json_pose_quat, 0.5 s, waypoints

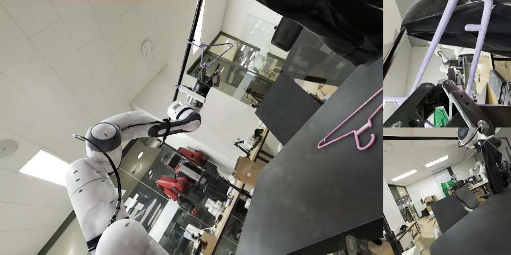R 770 -158 561, 41 -91 0, 1 1 -100, 49. Camera -58 -566 339, 68 71 18, 46 -22 -86
{"arm": {"position": [0.770, -0.158, 0.561], "rotation": [0.153, -0.145, 0.693, -0.689], "gripper": 0.049}}

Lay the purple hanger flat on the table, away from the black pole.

{"arm": {"position": [0.787, -0.170, 0.560], "rotation": [0.152, -0.141, 0.694, -0.689], "gripper": 0.009}}
